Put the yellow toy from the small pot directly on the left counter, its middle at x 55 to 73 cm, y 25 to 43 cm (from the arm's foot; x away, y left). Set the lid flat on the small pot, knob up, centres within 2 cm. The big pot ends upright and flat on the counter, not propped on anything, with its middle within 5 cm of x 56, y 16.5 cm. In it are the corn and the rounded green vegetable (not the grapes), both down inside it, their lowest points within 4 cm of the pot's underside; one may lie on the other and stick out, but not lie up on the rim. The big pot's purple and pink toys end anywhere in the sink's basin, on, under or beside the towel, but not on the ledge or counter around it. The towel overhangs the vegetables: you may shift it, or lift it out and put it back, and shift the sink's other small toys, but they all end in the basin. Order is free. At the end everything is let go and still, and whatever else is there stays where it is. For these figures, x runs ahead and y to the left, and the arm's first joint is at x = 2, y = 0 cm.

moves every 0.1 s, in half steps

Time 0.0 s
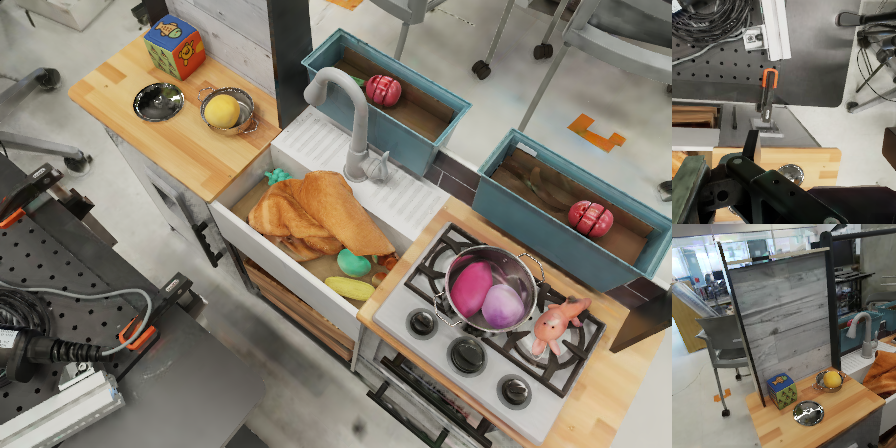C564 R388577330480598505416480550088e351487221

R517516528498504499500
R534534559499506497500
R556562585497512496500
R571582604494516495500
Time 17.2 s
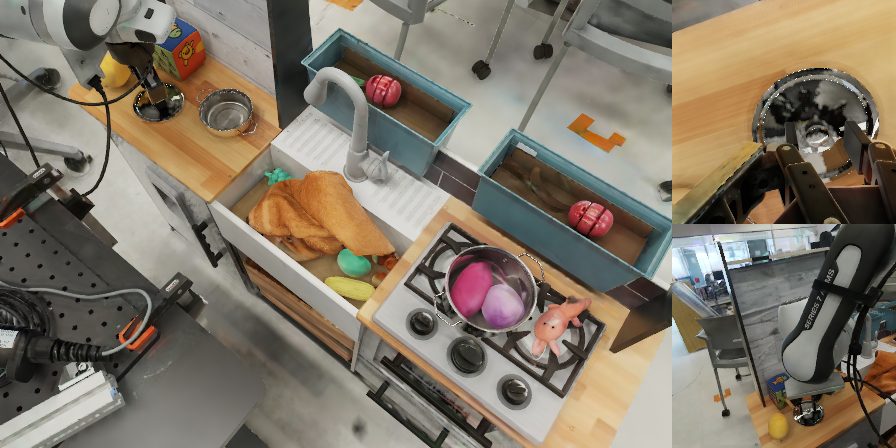C564 R413689413500600500443500582039e392541333

R503498495500500500462
R500496496500500500471
R499494497500500500479
R498494499500500500484
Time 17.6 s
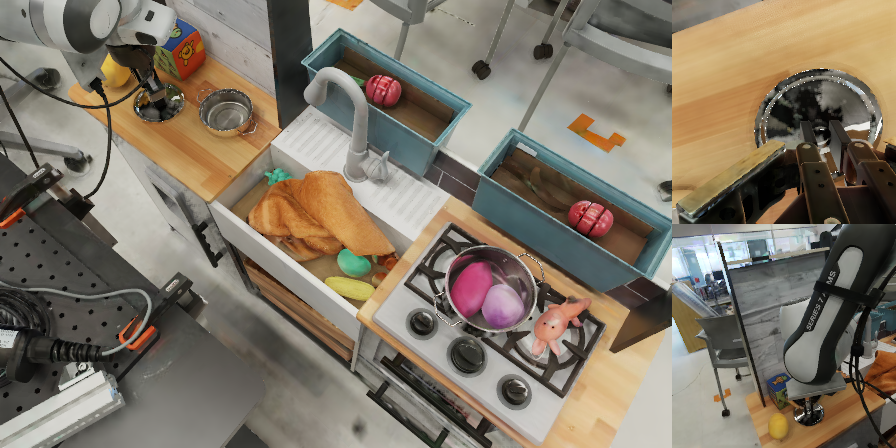C564 R413690412501600500443500582016e392541333

R499494497500500500484
R499494497500500500484
R499494497
R500494500
R500496500
hold
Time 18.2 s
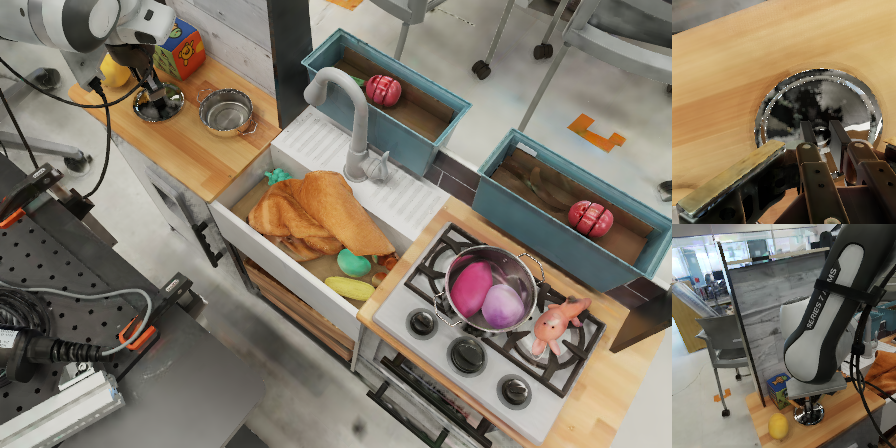C564 R413689412501600500443500582016e392540333

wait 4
R499482497
R497462492
R499432484500512500490
R501408476498524499490
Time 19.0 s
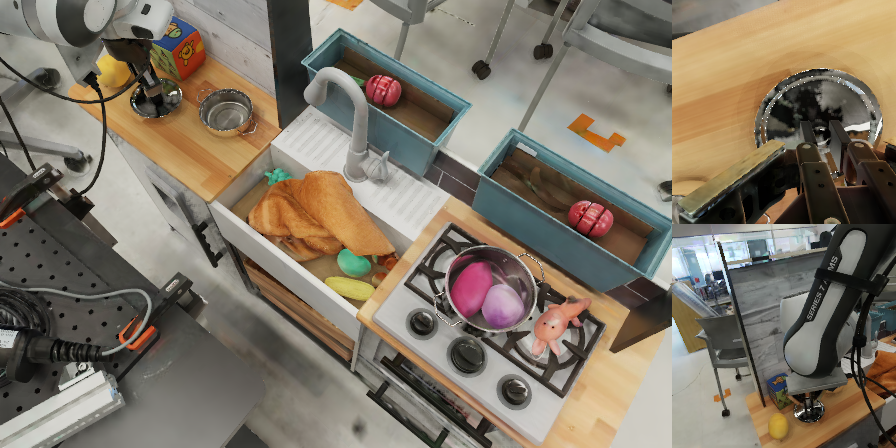C564 R413684412500600501445499584016e392536332

R527418467498534499490
R552438458498538499490
R557462457496534500490
R571484464495534502490
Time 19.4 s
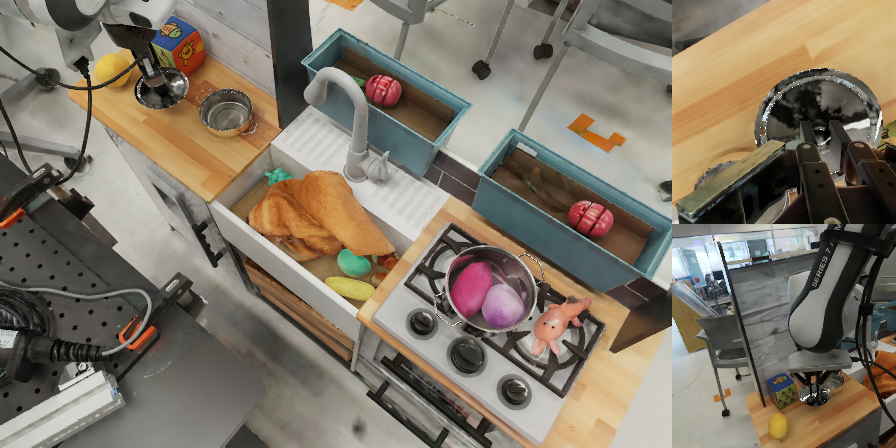C564 R419675408502600502457499590016e392527329

R577494475496534503490
R581500484496534503490
R586500493496534503490
R589500504496534503490
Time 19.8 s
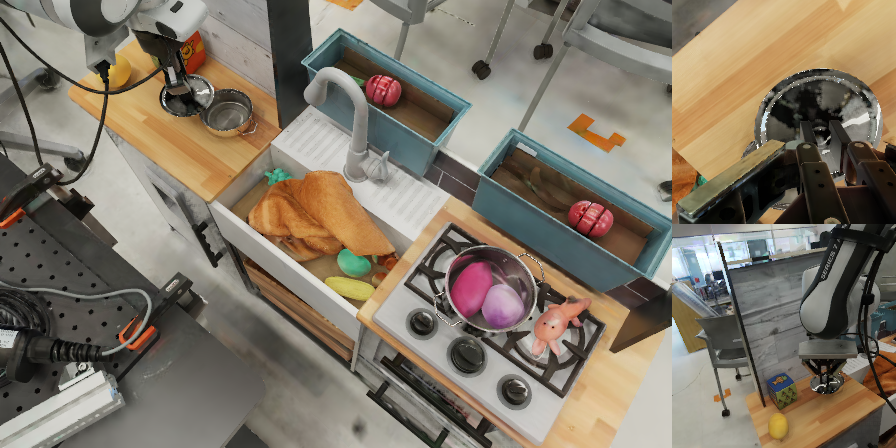C564 R434673403501600500474500596016e397527327

R578502514499530502490
R571514515499526502490
R560526514499522502490
R551532514497520501490
